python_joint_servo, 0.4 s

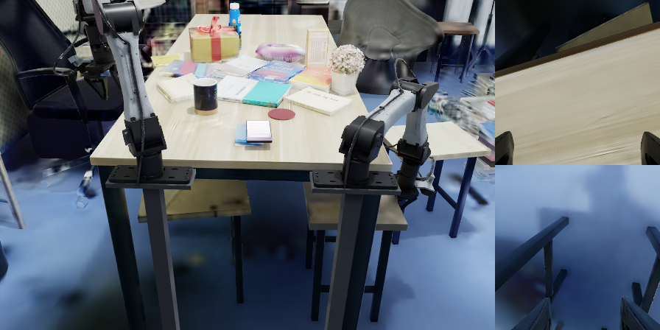R joints -37 173 101 -8 -7 49, 372 -507 -306, 20 0 -98, -98 -9 -20, 46. L joints 33 107 91 -76 4 -40, 292 426 120, 2 -8 -100, 96 -29 4, 84. Camera -930 -32 580, 87 4 -50, 5 -100 0
right.servo_j([-0.641, 3.027, 1.763, -0.142, -0.117, 0.848])
right.gripper.move(0.046)
left.servo_j([0.579, 1.861, 1.582, -1.323, 0.075, -0.697])
left.gripper.move(0.084)

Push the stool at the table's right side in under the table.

right.servo_j([-0.541, 2.989, 1.643, -0.133, -0.116, 0.936])
right.gripper.move(0.045)
left.servo_j([0.475, 1.719, 1.481, -1.355, 0.006, -0.650])
left.gripper.move(0.092)
